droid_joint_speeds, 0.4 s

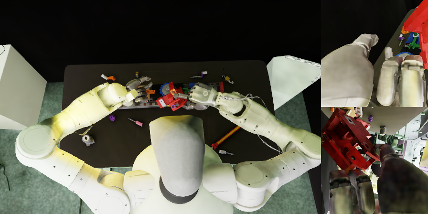R joints 58 -65 21 118 -117 -17 15, 372 -47 277, 13 71 -70, -58 -52 -63, 38, tips -34 -73 201, -31 -119 201, -15 -76 99, 4 -80 92, 22 -87 79. L joints 134 -52 -52 113 77 -19 -21, 466 83 299, 52 -86 1, -21 -13 -97, 26, tips -34 87 194, -32 120 193, -12 79 97, 5 80 91, 24 86 80. Camera 3 52 1301, 32 -1 -95, -7 -100 -1

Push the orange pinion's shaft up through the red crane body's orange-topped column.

[0.03, 0.15, 0.01, -0.13, 0.23, 0.19, -0.12, 0.74, 0.000, 0.000, 0.000, 0.000, 0.000, 0.000, 0.000, 0.000, 0.000, 0.000, 0.000, 0.000, 0.000, 0.000, 0.000, 0.05, 0.00, -0.05, -0.01, -0.20, 0.04, 0.03, 0.70, 0.000, 0.000, 0.000, 0.000, 0.000, 0.000, 0.000, 0.000, 0.000, 0.000, 0.000, 0.000, 0.000, 0.000, 0.000]
